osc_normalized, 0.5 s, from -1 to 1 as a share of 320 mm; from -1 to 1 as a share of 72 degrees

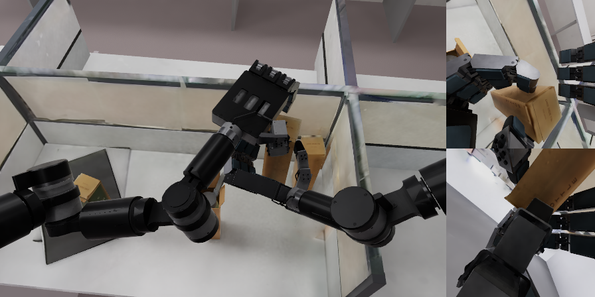R 497 -153 394, 86 -33 39, -31 -94 -9, 46, tips -110 -59 136, -123 -128 133, -87 -133 133, -62 -150 127. L 497 -131 423, 11 -7 -99, 98 17 10, 90, tips -110 51 140, -141 152 136, -115 172 136, -90 191 128. Camera 1 -61 1032, 59 5 -81, 9 -100 0

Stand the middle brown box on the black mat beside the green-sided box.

[-0.010, 0.007, 0.033, -0.003, 0.016, 0.007, 0.22, 0.000, 0.000, 0.000, 0.000, 0.000, 0.000, 0.000, 0.000, 0.000, 0.000, 0.000, 0.000, 0.002, -0.001, 0.002, 0.001, -0.001, 0.001, -0.05, 0.000, 0.023, -0.013, 0.053, -0.063, 0.000, 0.061, -0.078, -0.003, 0.056, -0.077, -0.001]
